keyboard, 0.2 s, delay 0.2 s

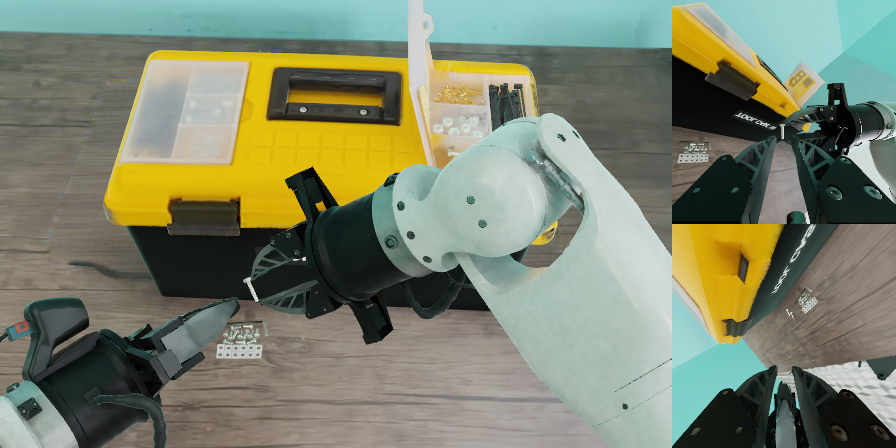R -64 585 413, -72 68 16, 44 62 -65, 21. L -97 587 385, 70 13 70, 52 -76 -39, 19. Camera 784, 0 77 64, 100 0 0

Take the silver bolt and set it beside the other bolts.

R> x11 L> d8 f1 w9
